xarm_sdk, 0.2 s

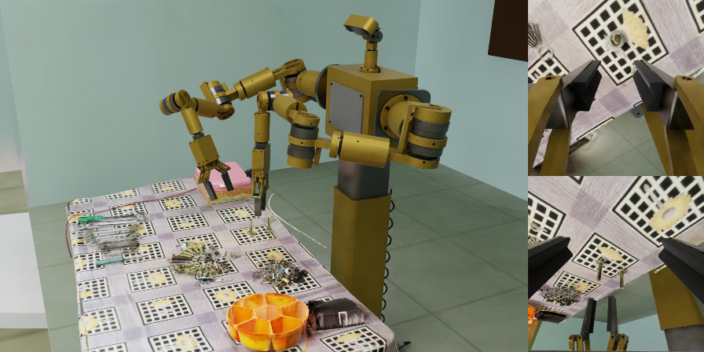R 432 -139 102, -28 34 -90, -77 -63 0, 89. L 346 13 101, 2 -2 -100, -58 -82 1, 37. Camera 932 1680 867, -32 -88 -34, -94 34 0
right.set_servo_cartesian([431.6, -139.4, 101.7, -179.9, 26.0, -50.7])
right.set_gripper_position(836)
left.set_servo_cartesian([346.3, 13.1, 101.1, 179.7, -1.5, -35.2])
left.set_gripper_position(342)

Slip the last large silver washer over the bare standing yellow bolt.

right.set_servo_cartesian([431.6, -139.4, 101.6, -179.9, 26.0, -50.7])
right.set_gripper_position(850)
left.set_servo_cartesian([329.7, 30.7, 110.3, 179.5, -1.6, -35.3])
left.set_gripper_position(354)
